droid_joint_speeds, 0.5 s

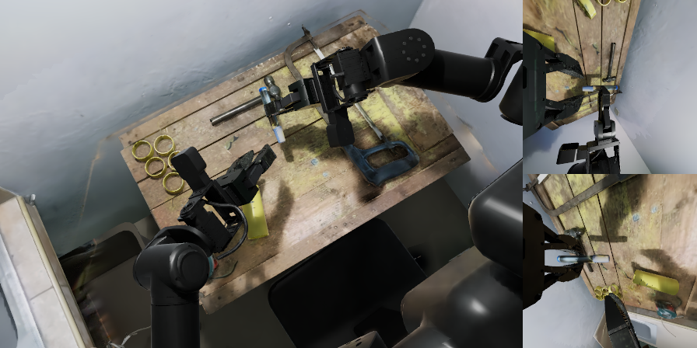R joints -43 -28 53 -96 57 -25 61, 497 24 123, 37 42 -83, 11 86 49, 19. L joints -6 55 -16 -116 99 46 8, 421 107 157, 42 -73 -53, -33 -68 66, 44. Camera 189 254 966, 22 -14 -96, -55 -84 0

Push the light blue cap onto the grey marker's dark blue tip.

[-0.36, 0.60, 0.39, 0.87, -0.17, -0.17, 0.68, 1.00, 0.24, 0.20, 0.36, 0.00, 0.08, 0.09, -0.21, 0.53]
